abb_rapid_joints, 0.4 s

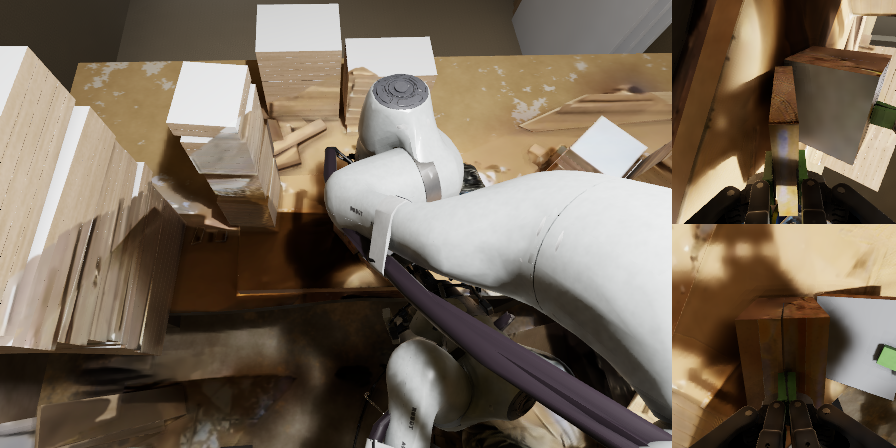R joints 8 14 10 -122 -3 136 75, 543 -130 116, 1 0 -100, -82 -58 -1, 1. L joints 52 -98 -101 -104 -50 133 -165, 444 -202 61, 77 29 -56, 47 34 82, 20. Camera 217 -28 822, 38 -4 -92, -5 -100 2
T_ROB_R: MoveAbsJ [7.6,14.0,10.5,-122.5,-2.8,136.4,75.1], vmax, fine, tool0;
T_ROB_R: g_MoveTo 1.2;
T_ROB_L: MoveAbsJ [51.9,-98.3,-101.0,-103.7,-50.2,133.2,-165.3], vmax, fine, tool0;
T_ROB_L: g_MoveTo 20.1;

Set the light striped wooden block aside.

T_ROB_R: MoveAbsJ [7.7,16.1,10.3,-121.9,-3.2,137.5,75.4], vmax, fine, tool0;
T_ROB_R: g_MoveTo 0.8;
T_ROB_L: MoveAbsJ [50.3,-99.4,-100.2,-104.6,-49.7,132.2,-165.2], vmax, fine, tool0;
T_ROB_L: g_MoveTo 0.2;
